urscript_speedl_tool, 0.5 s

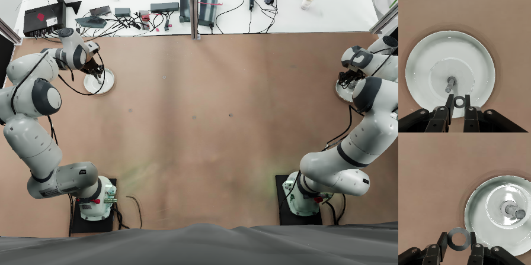R 809 1197 712, 0 100 2, 100 0 2, 36. L -594 1207 766, 0 100 0, 100 0 4, 18. Camera 1309, 0 95 33, 100 1 0

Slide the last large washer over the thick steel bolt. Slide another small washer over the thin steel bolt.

speedl(in_tool([0.026, 0.099, -0.002, 0.00, 0.00, 0.00]), a=5) # right
rq_move(255) # right
speedl(in_tool([0.006, -0.020, 0.008, 0.00, 0.00, 0.00]), a=5) # left
rq_move(255) # left
